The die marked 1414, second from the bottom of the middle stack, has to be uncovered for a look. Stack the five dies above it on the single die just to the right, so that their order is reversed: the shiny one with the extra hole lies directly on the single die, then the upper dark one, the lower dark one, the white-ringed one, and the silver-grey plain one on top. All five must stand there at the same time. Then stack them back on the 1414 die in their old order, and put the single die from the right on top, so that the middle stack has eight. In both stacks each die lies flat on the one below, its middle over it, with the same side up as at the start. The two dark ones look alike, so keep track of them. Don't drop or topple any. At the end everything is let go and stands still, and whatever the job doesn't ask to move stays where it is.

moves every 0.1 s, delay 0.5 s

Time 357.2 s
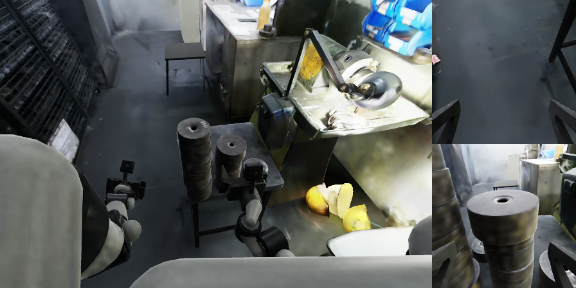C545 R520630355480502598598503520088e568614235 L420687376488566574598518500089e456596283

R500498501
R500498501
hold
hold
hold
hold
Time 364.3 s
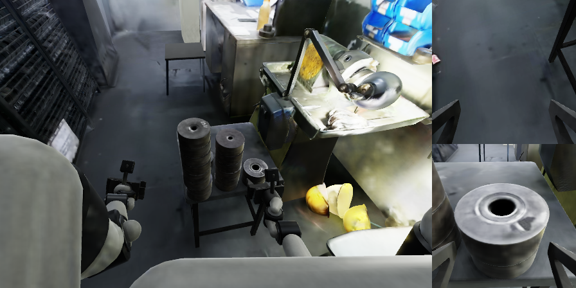C545 R546670375481528594598501519088e556615253 L420687376488566574598518500089e456596283

R500498504500499499482
R500498504500499499482
R500497503501500499483
R501496503
R501497498
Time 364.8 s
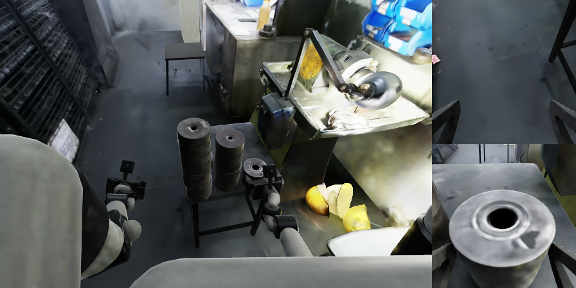C545 R546670378481528594598501520089e555614257 L420687376488566574598518500089e456596283

R502497494
R503498488
R504496485
R505496485
R504496486
R503497490
R502497494
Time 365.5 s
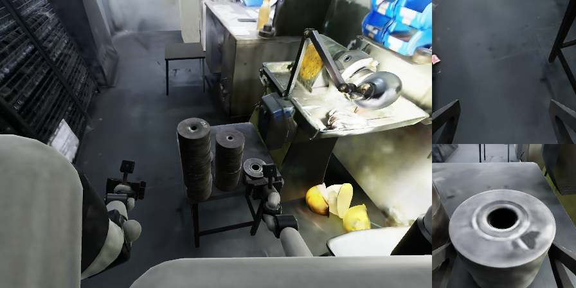C545 R546670378481529594598501520089e555614256 L420687376488566574598518500089e456596283

R501497496501500500514
R501496497
R503496491
R504501483
R504504483
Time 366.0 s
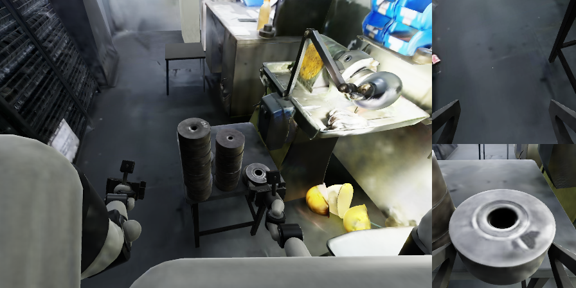C545 R548670372481529594598500519089e556616249 L420687376488566574598518500089e456596283

R502507483498501504500
R502504486498502507500
R501502488498501507500
R502505487498501506500
R502504488498502506500
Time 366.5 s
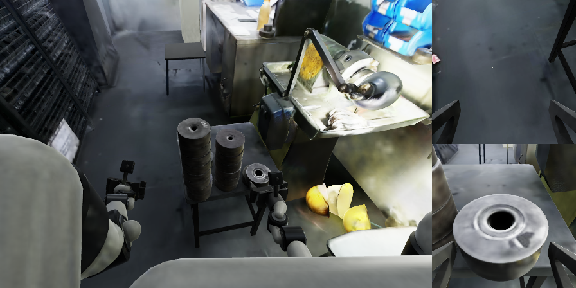C545 R549669369481527594598500519089e557616246 L420687376488566574598518500089e456596283

R501504491498501504500
R500503495496506521500
R500502497493511539500
R499501497492514547500
R496499498496508528500e490501498 Le501501500
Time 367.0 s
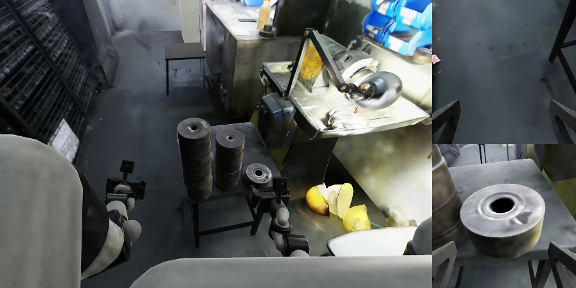C545 R549669364481527594598511517089e556616241 L420687376488566574598518500089e456596283

R498500498499503508500e506500498 Le501501500
R501502498496506519500
R501503498495505519500e499500500 Le501501500
R501502499498503508500e505500499 Le501501500
R501500499496506519500
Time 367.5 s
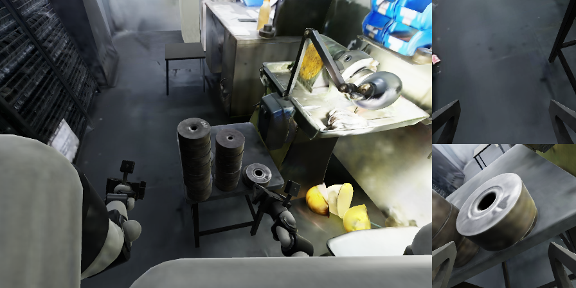C545 R550670362481528594582557500089e550617239 L420687376488566574598518500089e456596283

R500501499496505518500e499500500 Le501501500
R502502498498503507500e505500499 Le501501500
R500502498496506519500
R500502499496505519500e499500501 Le501501500
R503502499498503507500e505500500 Le501501500
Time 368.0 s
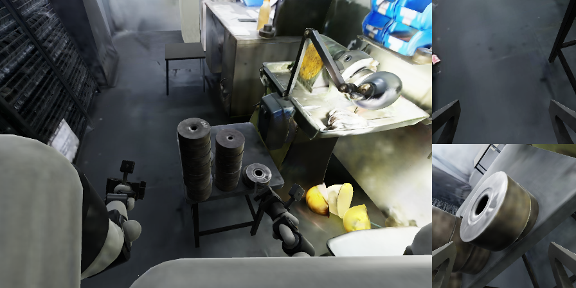C545 R549670362480527594564576491089e550617239 L420687376488566574598518500089e456596283

R499502499495506519500
R499503498495505519500e499500501 Le501501500
R501503498497503508500e506500499 Le501501500
R497503499496505520500
R500503499503504520500
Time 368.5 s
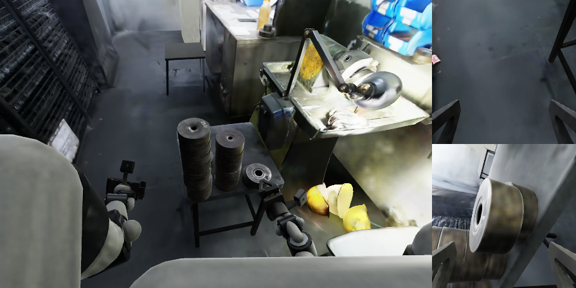C545 R550669362481526595539590483089e550617239 L420687376488566574598518500089e456596283

R501502502513502510500
R497501503518500503500
R498501503518499502500
R499500502511499501500
hold
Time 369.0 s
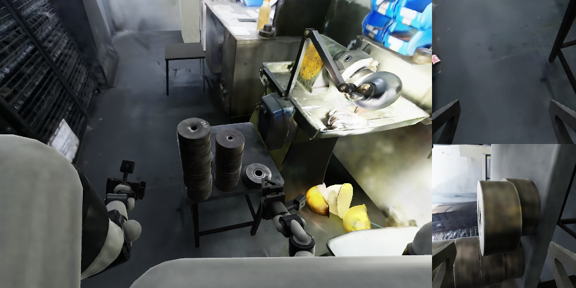C545 R550669362481525595509597477089e550617241 L420687376488566574598518500089e456596283

hold
hold
hold
hold
hold
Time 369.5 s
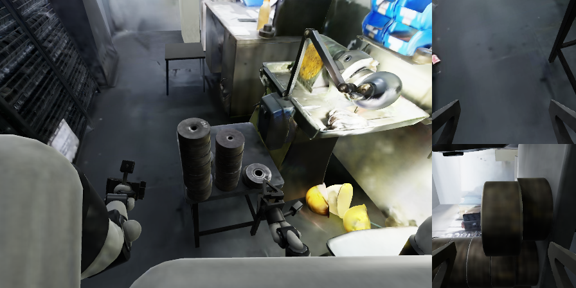C545 R549670363480500598499600500089e551616245 L420687376488566574598518500089e456596283

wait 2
R500499507500500500487
R499499513499500500487
R498497517500500500492
R497500514
R497502509499500500460
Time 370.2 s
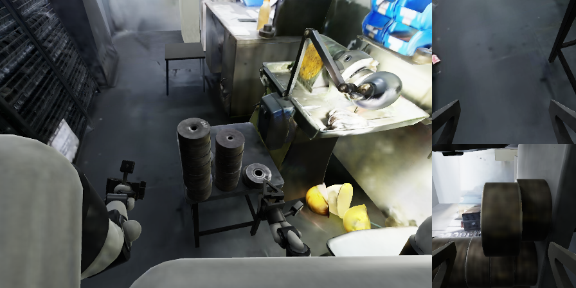C545 R549670363480500598499600499089e552616245 L420687376488566574598518500089e456596283

R497501507499501501460
R497501504499501501466
R497498503501500501486
R498499502500500501487
R498499503500500501487
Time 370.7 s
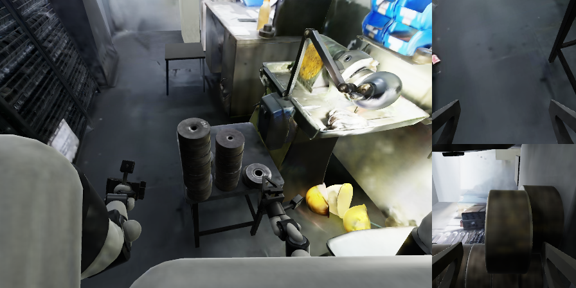C545 R549668368480500598501600500068e553616249 L420687376488566574598518500089e456596283

R497490507
R496481512
R498483511
R498485509503500501490
R498486508504500501490
R498486508504500501490
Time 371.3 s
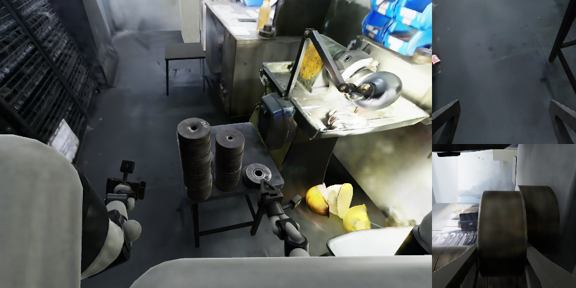C545 R549670369480502598501600498041e552616251 L420687376488566574598518500089e456596283

R498486508504500502490
R498486508504500502490
R498486508504501501490
R498487508504501501490
R498487507504500501490
R499488506503500501490
R500489506503500501490
R500489506503500500490
R501490506503500500490
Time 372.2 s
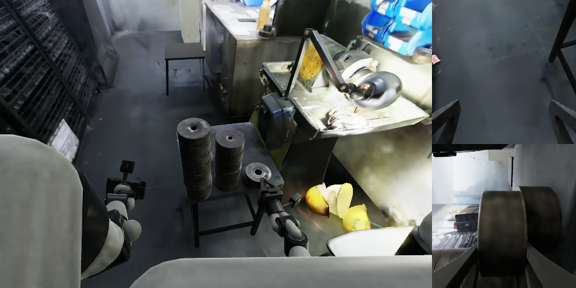C545 R549669370480505598502600495040e552616250 L420687376488566574598518500089e456596283

R501490506503500500490
R501490506503500500490
R501491505503500500490
R501492505
R500494504
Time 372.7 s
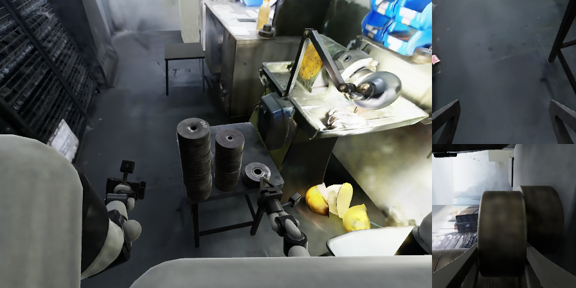C545 R548669370481505598501600495040e551616250 L420687376488566574598518500089e456596283

R500496502
hold
hold
hold
hold
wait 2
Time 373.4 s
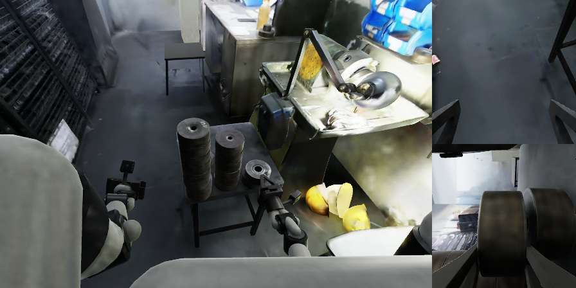C545 R549666371480503598502600497040e551616250 L420687376488566574598518500089e456596283

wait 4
R500497498
R501492497
R501480491
R502473486
R503465479
R504465476
R503483482e501501476 Le501501500
R501481489
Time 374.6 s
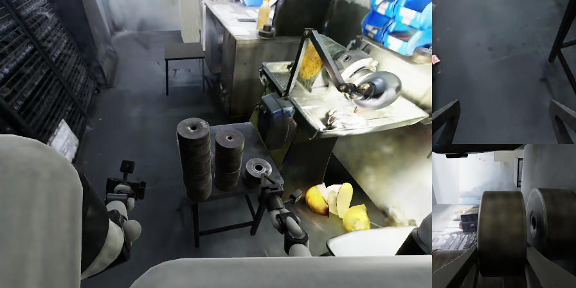C545 R549663371481502598501600498040e551616248 L420687376488566574598518500089e456596283

R498472492496499499490
R500454495
R500445500
R499466501e503500498 Le501501500
R499472499
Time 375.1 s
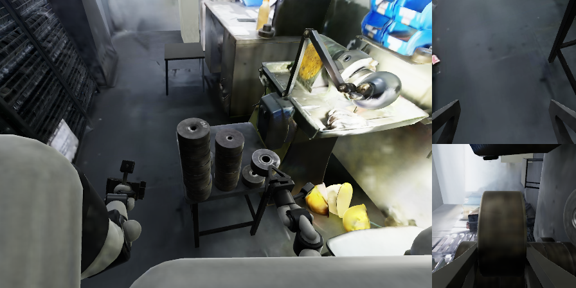C545 R550645364481500598500600500040e548617236 L420687376488566574598518500089e456596283

R499473497496499499490
R498459497
R497465500e505501501 Le501501500
R493463501
R482481500
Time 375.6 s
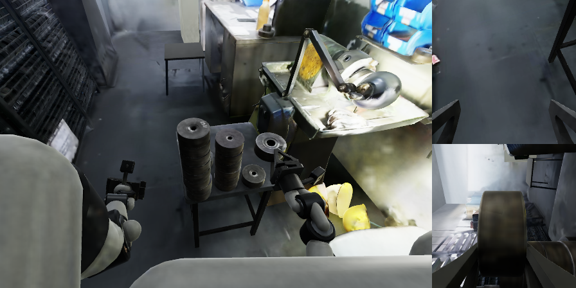C545 R550624364481499598500600501040e547616233 L420687376488566574598518500089e456596283

R486493499e504500498 Le501501500
R477499500
R487504499e508500497 Le501501500
R485502499
R477504499
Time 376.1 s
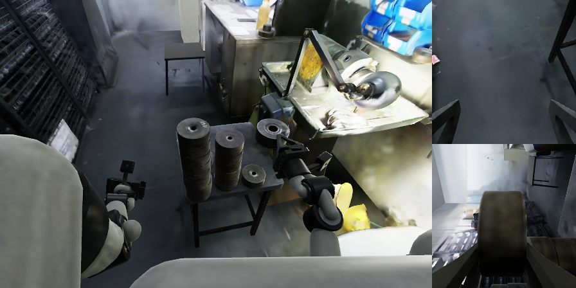C545 R548609364480501598500600499040e548616233 L420687376488566574598518500089e456596283

R482503500e502500499 Le501501500
R491505499e511500499 Le501501500
R488508500
R489506501498502498490e507500501 Le501501500
R479502500
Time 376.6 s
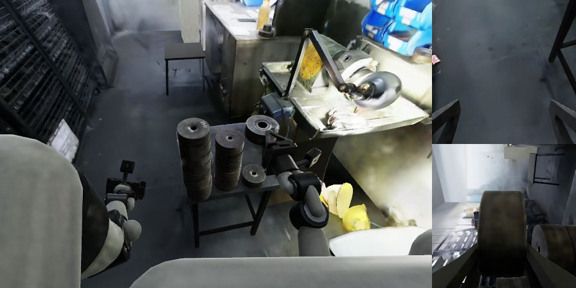C545 R539606364480501598500600499040e549616233 L420687376488566574598518500089e456596283

R488501500e508500502 Le501501500
R488505502
R494507502e508500503 Le501501500
R488508501
R486506501
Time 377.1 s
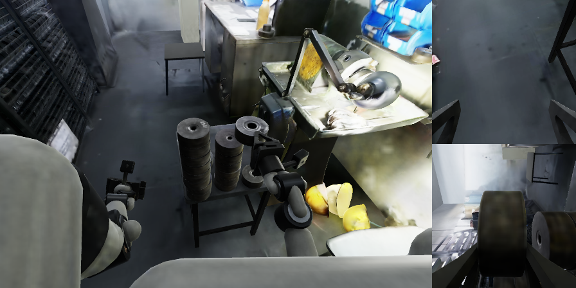C545 R531607363480502598499600498040e550616233 L420687376488566574598518500089e456596283

R491503502e505500503 Le501501500
R493503502
R496502502501501497490
R495502501
R496505502
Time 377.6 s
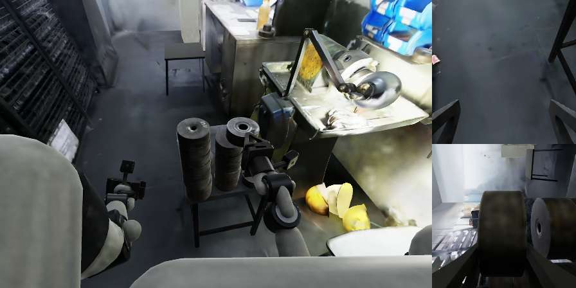C545 R525609363480503598499600497040e552616234 L420687376488566574598518500089e456596283

R499506503
R500507503
R500506503
R500506503
R501504503
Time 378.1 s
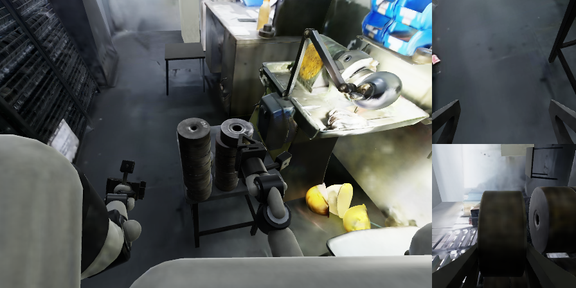C545 R521611363480503598499600497040e553616235 L420687376488566574598518500089e456596283

R502501502
R503499502501501498490
R503498502502501498490
R503498502501501498490
R503499502
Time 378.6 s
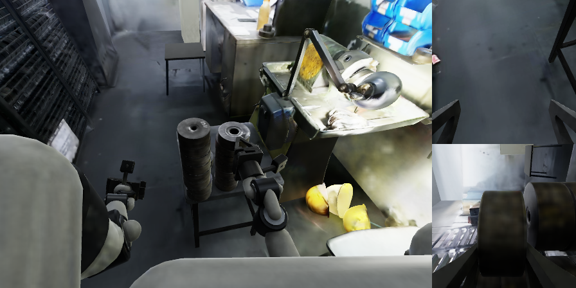C545 R520614364479503598499600497040e553616235 L420687376488566574598518500089e456596283

R502501501
hold
hold
hold
hold
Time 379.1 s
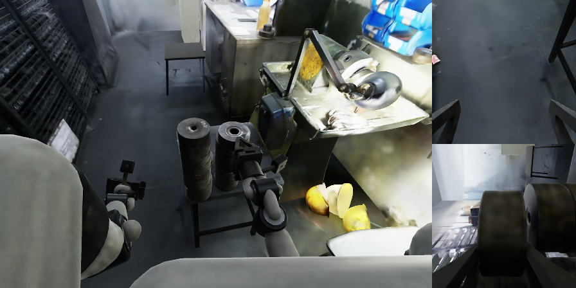C545 R520614364479502598499600498040e552616235 L420687376488566574598518500089e456596283

hold
hold
R499502501
R499502501e505500503 Le501501500
R497503502
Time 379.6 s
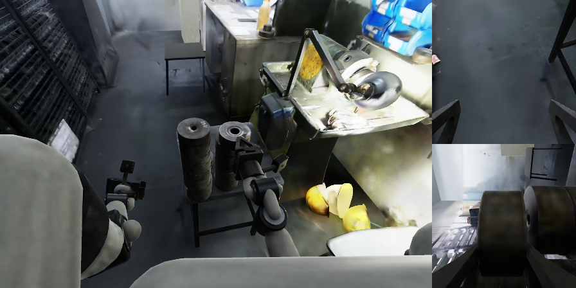C545 R520614364480503598501600498040e552616235 L420687376488566574598518500089e456596283

R497508501
R496514499
R497516497
R500514496
R501513495
R500516494
R499515494
R500514494
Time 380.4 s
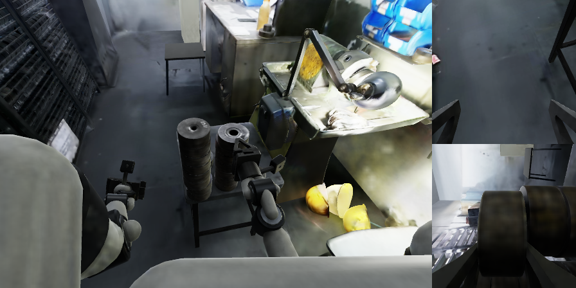C545 R519617365480503598502600497040e553616236 L420687376488566574598518500089e456596283

R500514494
R499514494
R499514494
R499514494
R500514495
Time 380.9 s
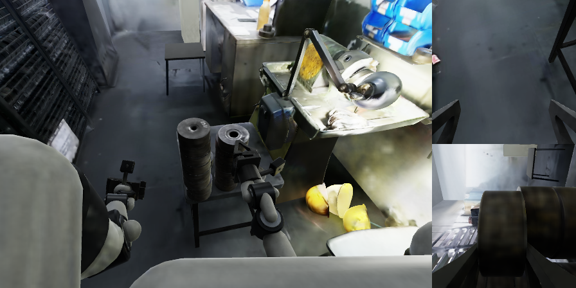C545 R520618365480500598501600500040e553616236 L420687376488566574598518500089e456596283

R499513496
R500513496497500499490
R500512496497500499490
R499512497497500499540
R499511497497500499540
R499514497496500499540
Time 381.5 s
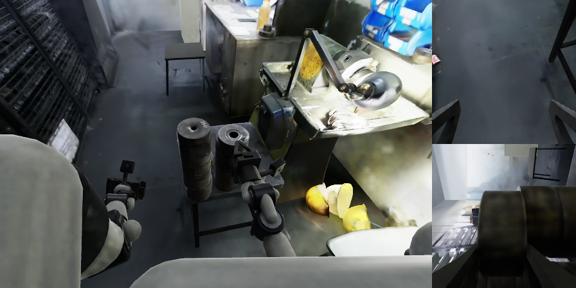C545 R520618365480499598500600501040e553616235 L420687376488566574598518500089e456596283

R498515497496500499520
R499511498497500499507
R499508499
R499506499
R500504500
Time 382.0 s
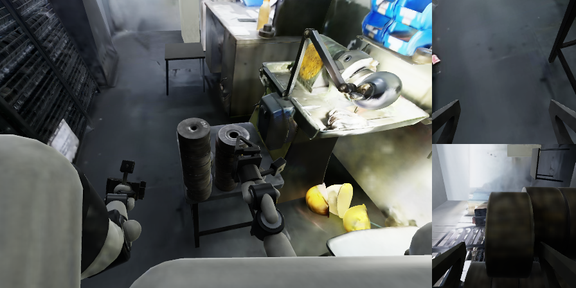C545 R520617365481497598500600503076e553616235 L420687376488566574598518500089e456596283

R501500493
R502498488
R502498485
R502497489
R501499491
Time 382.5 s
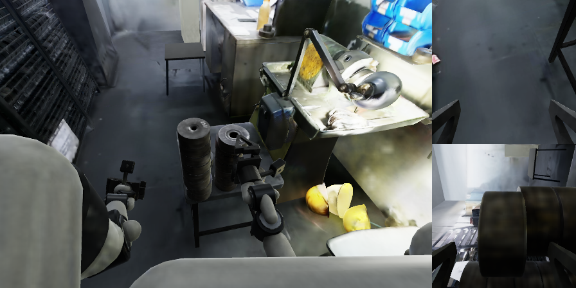C545 R520618365481499598500600501088e553616235 L420687376488566574598518500089e456596283

R500499492
R500499491
R500499491
R500499491
R500500494
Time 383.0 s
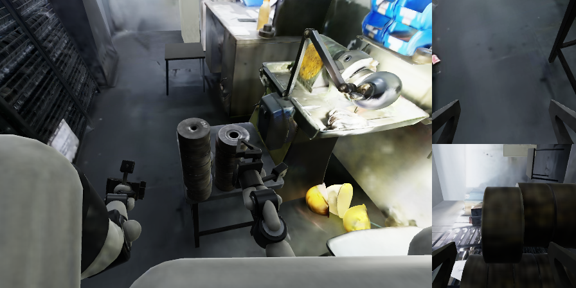C545 R521618360480500598501600500088e554615231 L420687376488566574598518500089e456596283

R501500497504500478500
R501499499508500456500
R499498500509499447500
R500498502510500447500
R500501501510500446500
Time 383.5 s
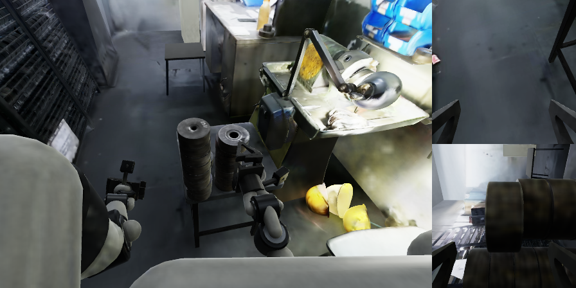C545 R520618357480500598501600500088e556615228 L420687376488566574598518500089e456596283

R500501500509499446500e515498509
R500499501509499447500e511498506
R501501500509500448500
R502499501506500470500
R500498501502499491500e500500500
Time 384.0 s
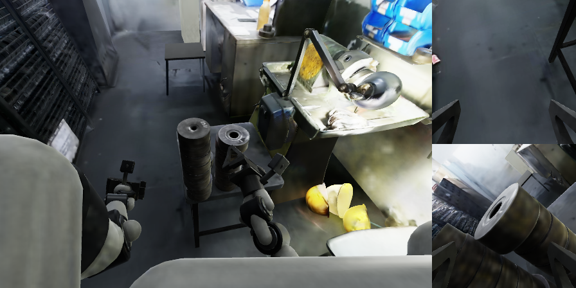C545 R521617356482500598571569513088e565614232 L420687376488566574598518500089e456596283

Re496502497
R499498500
hold
hold
hold
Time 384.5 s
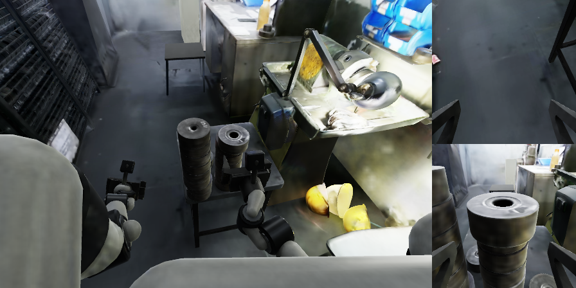C545 R520619356481500598598499519088e571613236 L420687376488566574598518500089e456596283

hold
hold
hold
R500500507500500500481
R499499514500500501481
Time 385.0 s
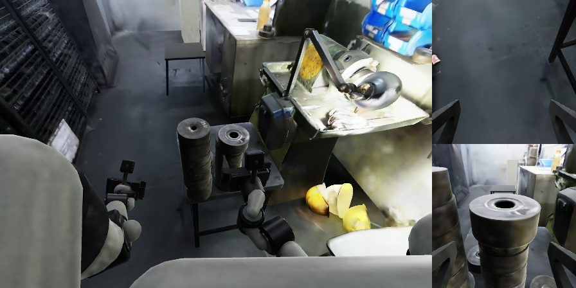C545 R520618356480500598598499520088e571613236 L420687376488566574598518500089e456596283

R499499516500500501490e477506503
R499499515e473507500
R499500510
R497503507
R497504507e479503499
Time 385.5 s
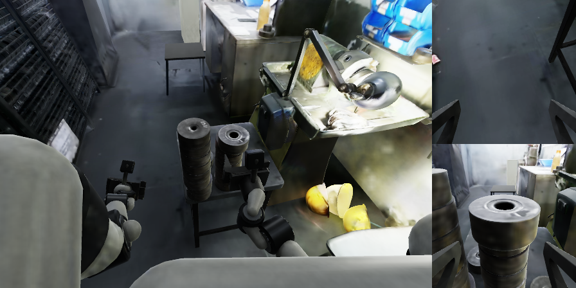C545 R520618357480500598598500520074e570613236 L420687376488566574598518500089e456596283

R497502508e474504497
R499502509
R498502511
R497503514e481501508
R497503517e478501509
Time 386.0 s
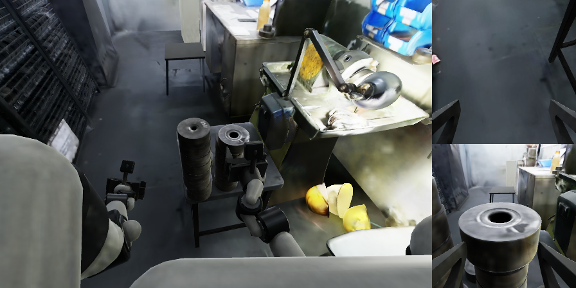C545 R519617363480499598598500520068e562615237 L420687376488566574598518500089e456596283

R498502515
R498502512
R498502508
R499501504
R499501502e503500503 Le501501500
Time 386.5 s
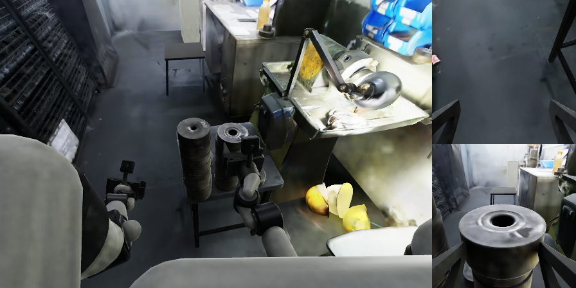C545 R518617368480499598598500520069e553616238 L420687376488566574598518500089e456596283

R501502495497500499500
R501501495497500498500e507500497 Le501501500
R502502490495500498500
R502502492497500499500e507500495 Le501501500
R505506482497500500500
